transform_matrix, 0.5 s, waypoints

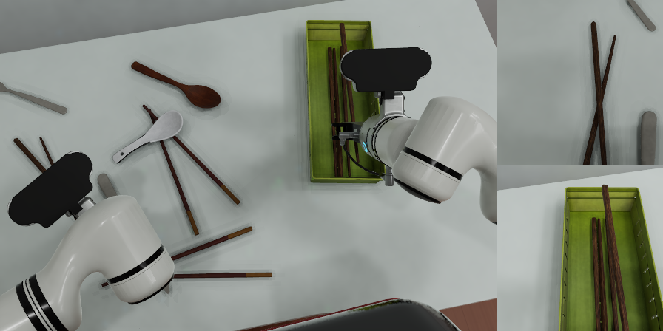R 411 -208 83, 49 -10 -86, -21 -98 -1, 5. L 369 195 51, 42 26 -87, 53 -85 0, 22. Camera 110 33 781, 37 -9 -92, -24 -97 0
right matrix: 0.844 -0.214 0.492 0.411 -0.188 -0.977 -0.103 -0.208 0.502 -0.005 -0.865 0.083; gripper: 0.005
left matrix: 0.736 0.529 0.423 0.369 0.460 -0.849 0.261 0.195 0.497 0.002 -0.868 0.051; gripper: 0.022

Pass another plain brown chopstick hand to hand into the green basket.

right matrix: 0.837 -0.249 0.488 0.412 -0.214 -0.968 -0.127 -0.211 0.504 0.002 -0.864 0.082; gripper: 0.000
left matrix: 0.736 0.529 0.422 0.370 0.459 -0.848 0.263 0.201 0.498 0.000 -0.867 0.045; gripper: 0.021
